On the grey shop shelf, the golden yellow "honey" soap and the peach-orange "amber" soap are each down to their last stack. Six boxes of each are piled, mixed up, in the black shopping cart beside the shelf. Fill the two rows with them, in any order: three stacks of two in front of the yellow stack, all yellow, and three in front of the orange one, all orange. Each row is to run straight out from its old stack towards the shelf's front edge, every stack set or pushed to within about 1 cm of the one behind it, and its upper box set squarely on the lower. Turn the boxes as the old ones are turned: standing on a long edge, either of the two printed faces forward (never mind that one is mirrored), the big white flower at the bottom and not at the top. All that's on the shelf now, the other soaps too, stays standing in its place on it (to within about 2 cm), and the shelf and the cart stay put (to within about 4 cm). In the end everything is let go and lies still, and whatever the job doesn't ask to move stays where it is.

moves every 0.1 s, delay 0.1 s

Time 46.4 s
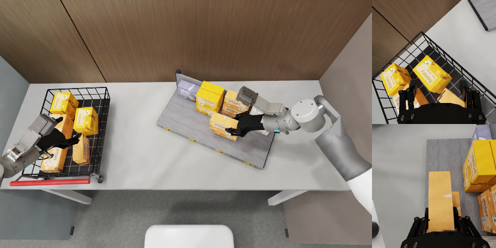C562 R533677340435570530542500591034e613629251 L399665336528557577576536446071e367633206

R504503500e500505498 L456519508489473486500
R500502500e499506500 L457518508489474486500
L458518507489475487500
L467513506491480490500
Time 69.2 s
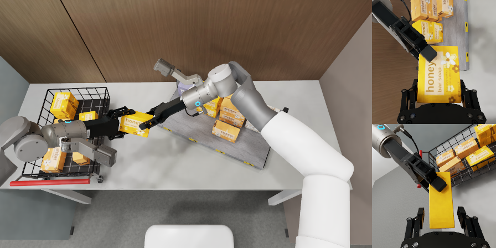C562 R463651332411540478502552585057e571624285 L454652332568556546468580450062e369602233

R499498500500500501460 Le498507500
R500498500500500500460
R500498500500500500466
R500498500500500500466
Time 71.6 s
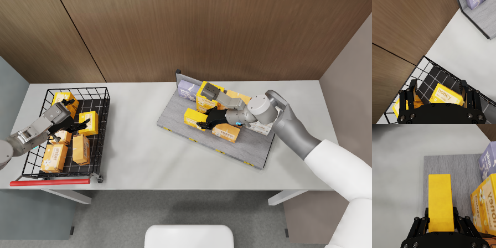C562 R509689353435570530543501590034e597629270 L407660348537552577560549437071e365621220

R504504500 L456522522489474487500
L456522522488473487500
L456522521488473487500
L457521521488474487500
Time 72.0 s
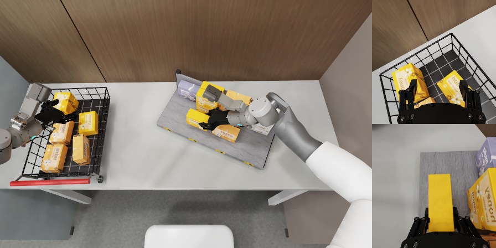C562 R510690353436570531544499590034e598630269 L390668358518560578589523461071e366612228

L457520522489474487500
L464517519491479490500
L472514515492483492500
L484508508496490496500
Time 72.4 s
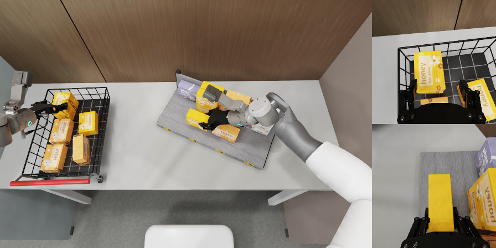C562 R510690353436570531543499590034e598630269 L374675366504569572600502492071e370605241

L493502505499497499500
L499501502
hold
L502500501
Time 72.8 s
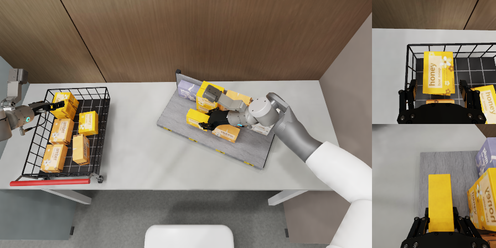C562 R510690353436570531543499590034e598630269 L371677368502571571600500498071e372604244

L502499501
L502499501
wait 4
R501504502 L501503502
R502508504 L501508504
R503517505 L501516506
R504522505 L501522507
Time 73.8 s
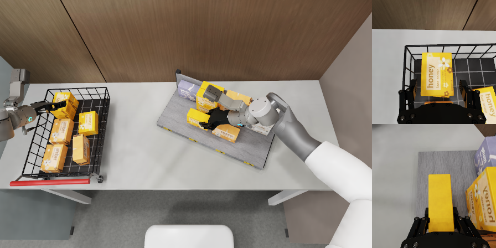C562 R511692354436570532543499590034e598631270 L372678369502570571600499497071e373605246

R504522503 L500525505
R502519502 L499525502e500514507
R500513500 L499521500e499515503
R500509500 L499518498
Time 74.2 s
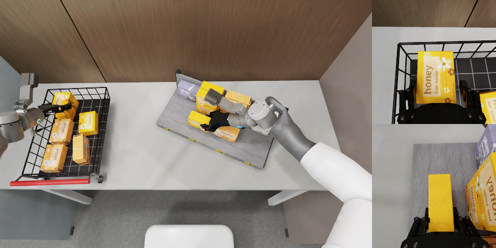C562 R512700356436570532543499590034e596633271 L373687371503570571600500497071e374608250

R500505500500501500517 L498510498499499501460
R500502500500501500517 L498504499499499501460
R499501499500500500515 L499500500500500500460
L499499500500500500460
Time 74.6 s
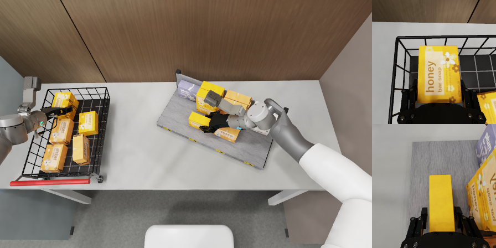C562 R512701356437570532544498590047e596634271 L372690371502571571600500498063e374610251

R500499499 L499500500500500500460
R500496499
R500486500 L499495500
R500477501 L499490500e497502494
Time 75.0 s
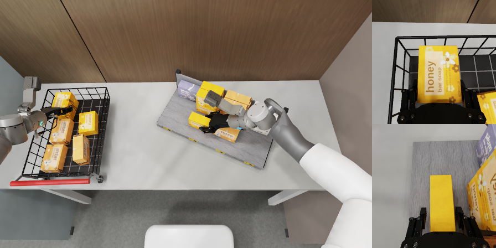C562 R512700355437571532544499590049e596633270 L372690371502571570600500498063e374610250

R499474501 L499477500e495500491
R500477500 L499468500
R500486499 L499468502
R500493500 L499473502
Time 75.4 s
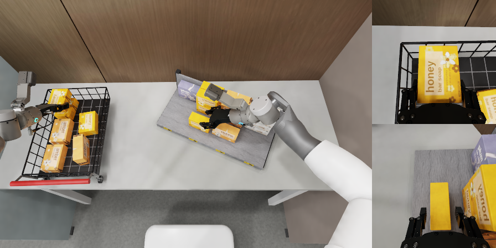C562 R512691356437570532544498590049e597630270 L372682371502572570600500497063e373609248

L499486501
L499494501
hold
hold
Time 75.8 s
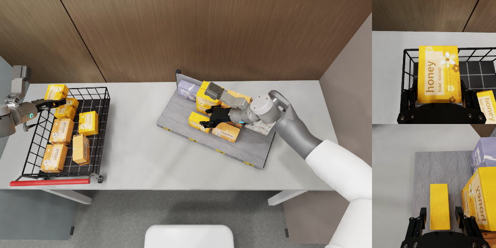C562 R512690356437570532544498590049e597629270 L372677371502571570600500497063e372608246

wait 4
R494493496497499502500 L507497497502504502490
R488486493495497504500 L514495494503508505490
R475469488492494508500 L529492488506517508490
R467458483489492510500 L540489483509523511490
R461449481488491512508 L548487479510526513490
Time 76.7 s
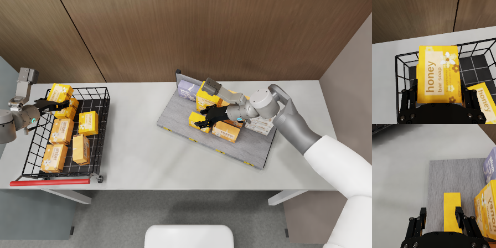C562 R505682351429567521538512592049e595628272 L379674368507566574597511481063e370609241

R461448481488490512508 L551486478511527513490
R460448480487490513506 L552485478511528513490
R460447480487490513500 L551485478511528513490
R463451481487491512500 L551485478511528514490
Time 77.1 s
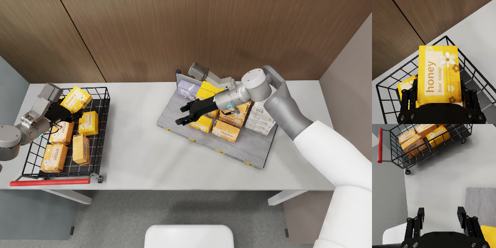C562 R488661342416555497520535592057e587624278 L399669359525557578578536449063e366613230

R465454483488492511500e473499513 L550485478511528514490
R475468488492494508500e479501509 L550486478511528513490
R483479493495496505500 L549486478511528514490
R494493498498499502500 L549486477510527514490
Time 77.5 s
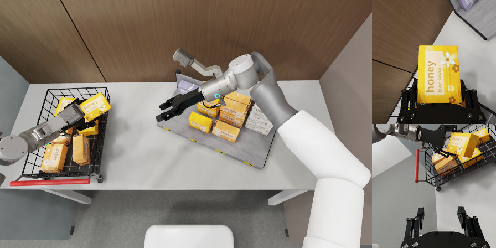C562 R476645336411541481504549587057e578623283 L418663350544552573543559432063e365615225

R498497500 L550484478511527514490
L550484478511528514490
L550485478511529515490
L547486480511527515490
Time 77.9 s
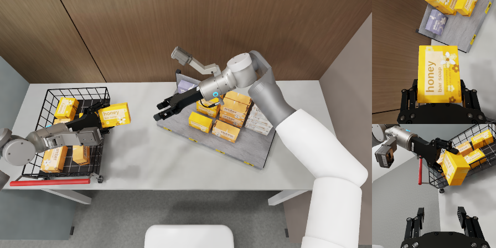C562 R475644335410540480503550586057e577622283 L437657340560552560501575434063e366613227

L545487480510525514490
L534490485507519510490
L523493490504513506490e505483511
L510497495502506503490
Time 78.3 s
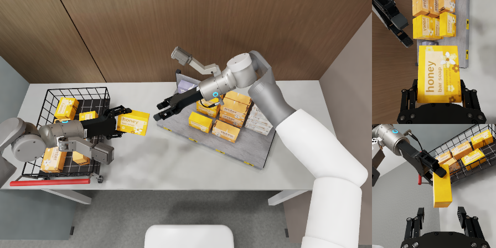C562 R475644335410540480503550586057e577622283 L452653333568556547470580448063e367607233

L502500499
hold
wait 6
R495503498
R491505496
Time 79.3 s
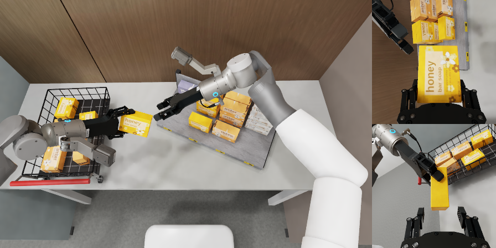C562 R475644335410540481503550586057e577623283 L454652333569557546467580450063e368605234

R482509493
R476512491499499499500
R475513490
R477511492
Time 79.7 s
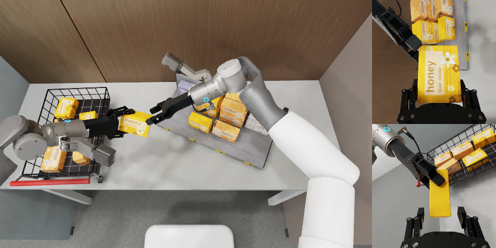C562 R468648333411540480504550586057e574625284 L454652333569557546467580450063e368605234

R483507494
R488504496
R496501499500500500460
R500500500500500500460
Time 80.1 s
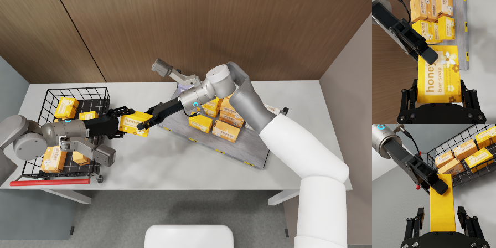C562 R462650331411540480503551586052e571627285 L454652333569557545467580450063e368605234

R501499500500500500460
R501499500500500500465
R501499499500500500466
R500499499500500500466
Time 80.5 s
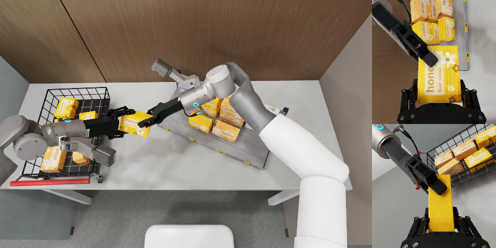C562 R462651332411541480504551586034e571627285 L454652332569556545467580451063e368605234

L499500500500499500514
L499500500500499500511
L499500500500500500509
L500499499
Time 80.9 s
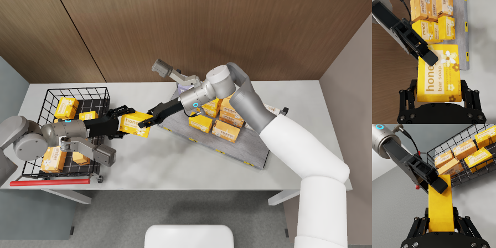C562 R462651332411541480504551586034e571627285 L454652332569557546467580450070e368605233

R500499500 L496496497
R501500500 L492493495
R511506504503502498490 L484487490500498499500
R521512508506504495490 L478483486499496498500
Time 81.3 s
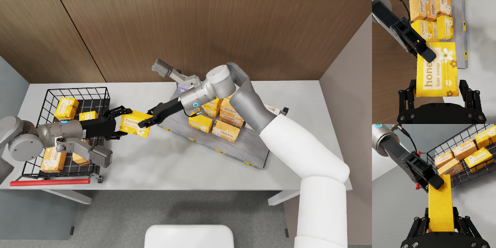C562 R463651332411541481504550586034e573627284 L451651331568557545467580450071e367608231

R538522515510507491490 L475488487497488494486
R549528518513509488490 L474496490495482491486
R556532520515511486490 L477506491492477488491
R556532519516511486490 L479511494491473486500
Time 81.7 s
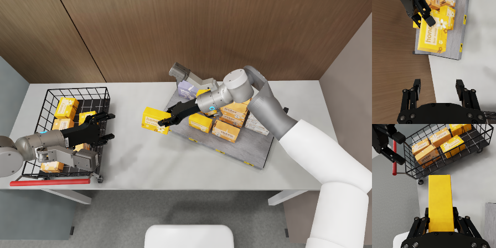C562 R479660338417555498521535592034e584627279 L440649327562556555485578439059e365621219

R556533518515510486490e534508477 L480514494490472486500
R556533518515510486490e530510476 L479515494490472486500
R545527514512508489490 L480515494490472487500
R535520511509506492490 L480516494490472487500
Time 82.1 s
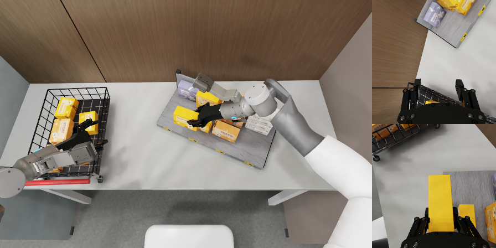C562 R502673346431569523539508592034e597628271 L430655325546555570527566430059e367636208

R519512505505503495490 L480516494490473487500
R510507502502502498490 L479517494490472487500
R502502500 L480516495490472487500
R502502500 L481515495491473487500
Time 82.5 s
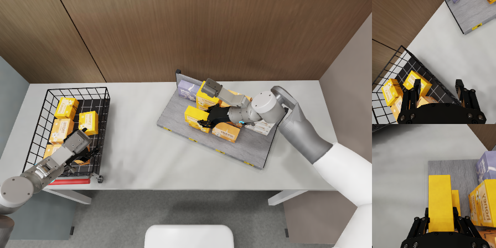C562 R509677348436571531544500590034e601629267 L421663323526560576566547441059e370644204

L483513496493477489500
L487510497494480490500
L490507499495484492500e500502508
L491505500496488494500e493488505
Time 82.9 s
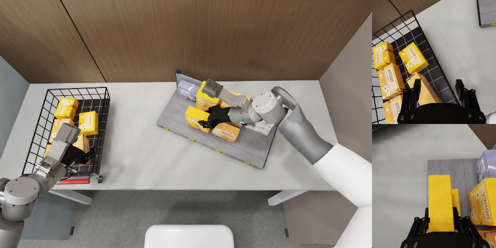C562 R509678348436571531544500590034e601629267 L414668322510566574588528462059e373653207

L488507499495488495500
L488507499495487495500
L488507499496486495500
L488507499496485494500
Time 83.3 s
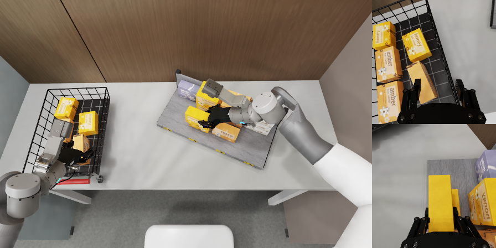C562 R509678348436571531544500590034e601629267 L410672321502571570596519478059e371650209

L487510498494482491500e488473505
L483511498493479491500e482457506
L479513496492479493500
L482513496492481493500
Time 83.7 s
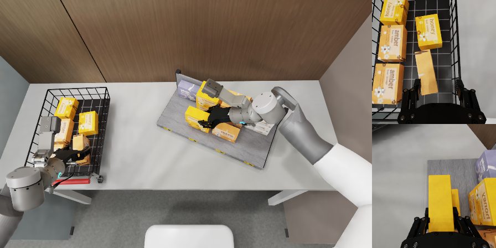C562 R509678348436571531544500590034e601629267 L404675320494577563600505504059e368643212

L488509498495488495500
L492503500498494498500
L498501500499497499500e497487501
Le497488501
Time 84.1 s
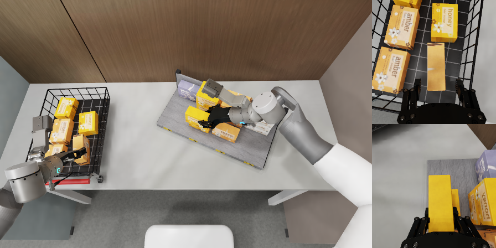C562 R509678348436571531544500590034e601629267 L400679320489582556598500519059e367637214

hold
hold
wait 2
R501502504 L499504503
R502504508 L498508505
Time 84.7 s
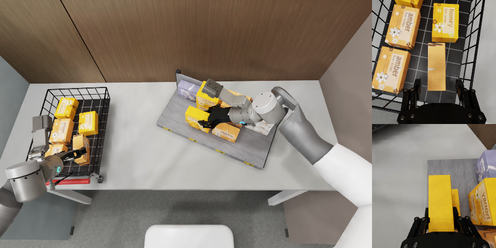C562 R509677349436570531544499590034e601629267 L400679320489582556598500519059e366634215

R504509514 L497516506
R505512519500499500490 L497521508
R505514516 L498523505
R504515511 L498523503
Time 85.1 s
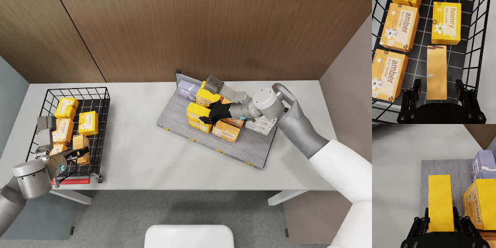C562 R511681355436570532543499590034e599630269 L399685323489582557598500519059e365631216

R502513504 L499520501
R501510501 L498517499
R500506500 L499509499500500500460
R499503500 L500504499500500500460
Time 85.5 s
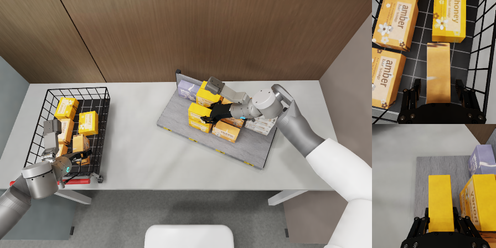C562 R512685356436570531543499590034e597631270 L399692324489582556598500519053e365628217

R499502500500499500517 L501501500500500499460
R499501499500499500517 L501499500500500500467
R500501499500500500515 L500499500500500500467
L500500500500500500468
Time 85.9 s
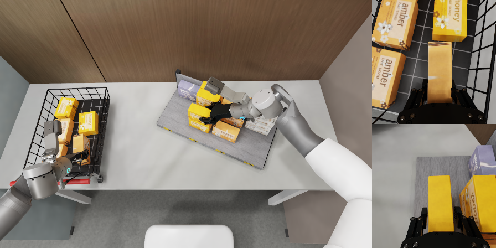C562 R512685357436570531543499590047e597631270 L399692323489582556598500520033e365628217

R500499500 L500499500
R500496500 L500497500
R500486499 L500487500
R500477499 L501477501
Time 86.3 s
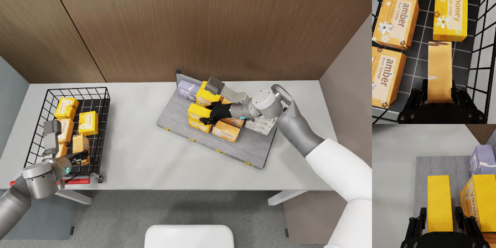C562 R512684356436570531543499590049e597631270 L398692323489582556598500520033e365629217

R499474500 L501461502
R499476500 L501450502
R500486500 L500453504
R500493500 L500462504
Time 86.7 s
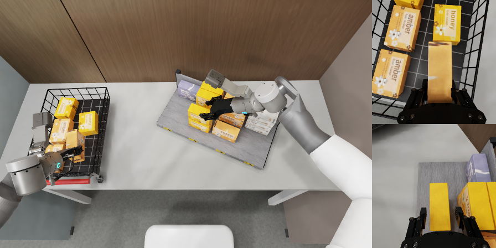C562 R512676356436570531543499590049e598628270 L399678323489583555598499520033e365629217

L500479503
L499490503
L499497501
L499498500
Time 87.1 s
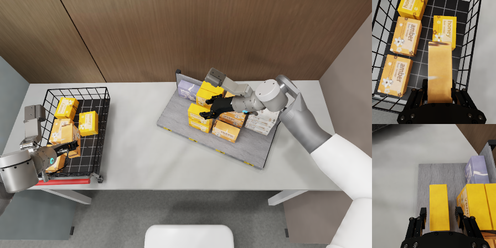C562 R512675357436570532543499590049e598627270 L399671323489582556598499519033e365627218

L499498501
hold
hold
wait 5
R498500496502497497500
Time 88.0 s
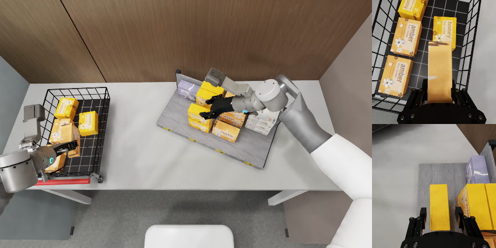C562 R512675356436570531543499590049e598627270 L399670323489582556598500519033e365627218

R496499492503493493500
R491499483506486486500
R487499477508481482500
R483503474510478479476
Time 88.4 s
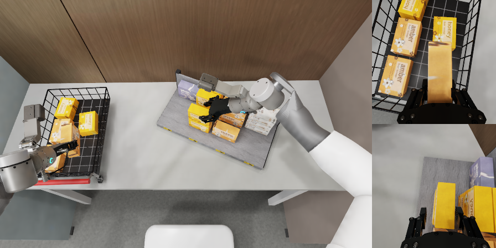C562 R510674352442577527529489595049e596622272 L399670323489582556598500519033e365627218

R483507474511477478476
R483514476510476477484
R485519481510477477500
R489526489510477477500
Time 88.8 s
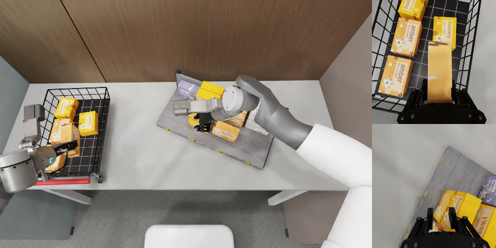C562 R504678343461589523491471595026e589613277 L399670323489582556598500519034e365627218

R493530494510477477500
R498533500510477477500
R500533504510477477500
R503533507510478477500
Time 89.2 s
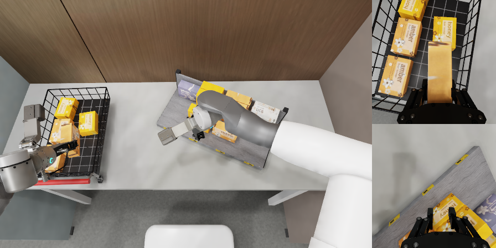C562 R501690341483595527451468581026e576608282 L399670323489582556598500519034e365627218

R504532509510478477500e466502510 Le500494499
R506531511509478477500e467505508 Le500494499
R505532510509478478500
R507526512507483483500
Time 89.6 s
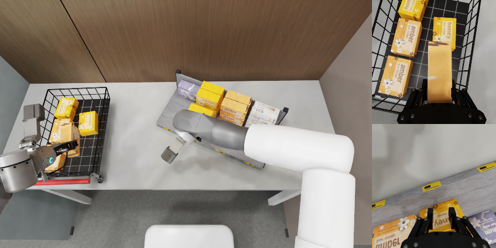C562 R502702346503592539420479556026e564608286 L399670324489582556598500519034e365625218

R507521513505488488500
R508512515503495494500
R506508512501498497500
R505503512e503510501
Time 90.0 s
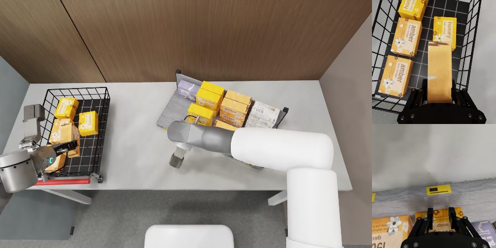C562 R505708351511589545410489543026e557610287 L399670323489582556598500519034e365625218

R503502509e505510501
R503501508
R503500508
R504500509
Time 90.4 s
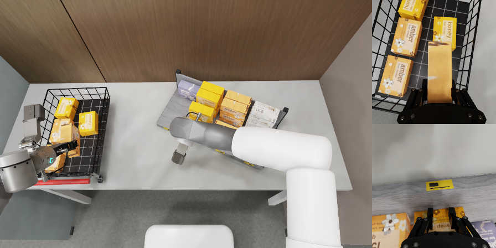C562 R507709354512589545410490543026e558612288 L399670323489582556598500519034e365625218

R504500509
R504500510
R504500510
R504500509e504509500
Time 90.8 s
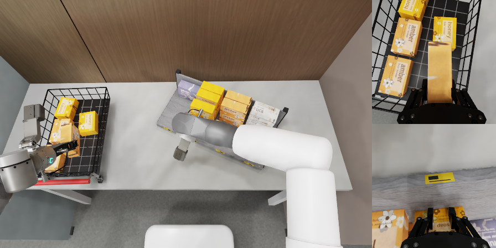C562 R508709357511589545410490543026e558613288 L399670323489582556598500519034e365625218

R504501509e504509500
R503501507
R502500507 L501500500
R501500505 L510497502502507502490
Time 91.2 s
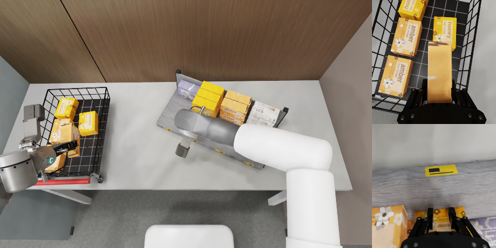C562 R510709360512589545410490543026e559615288 L399670324489582556598500520034e365626218

R499500502 L518496503504513504490
R493491494498501504500 L532493504506521506490
R488483486497501508500 L541490506508526508490e500501498
R481466480493503516500 L544491506509528509490
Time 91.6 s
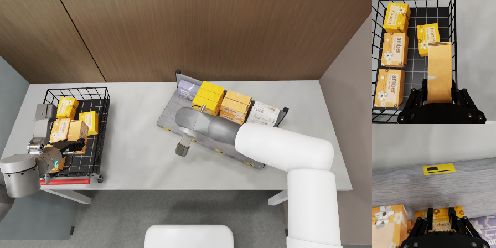C562 R509707359509590543411488544026e561614287 L408668325497577564600506497034e365626217

R476455476490504523500 L543492505509529509490
R472442477489505528500 L543492504508529508490
R471440476488506530500 L543492504508527508490
R471438477488506530531 L543491506508528509490
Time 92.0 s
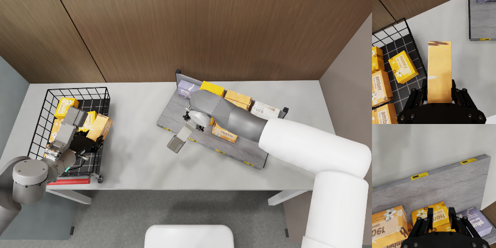C562 R500689349481593530423467554026e574610284 L425663328516568572589522459034e365625218

R473439477487506530531 L544492506508529510490
R473438477487506530522e528514488 L543492506509529510490
R473439477487506530506e525518489 L543493506509530510490
R473443476488505529500 L540494506508528510490
